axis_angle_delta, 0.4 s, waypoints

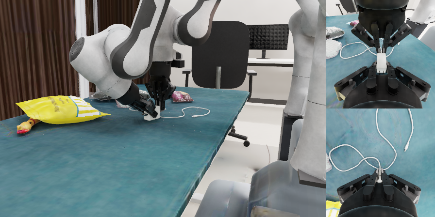R 476 16 41, -1 -1 -100, -94 34 0, 7. L 494 65 26, -28 -72 -64, -93 36 1, 25. Camera 124 833 244, 37 -90 -23, -92 -39 0

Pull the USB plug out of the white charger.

right position: -1.2 -3.4 0.0; rotation: 0.95 0.32 0.01 0.5; gripper: 0.0
left position: 0.1 0.2 0.2; rotation: -0.36 -0.78 0.51 0.2; gripper: 0.0
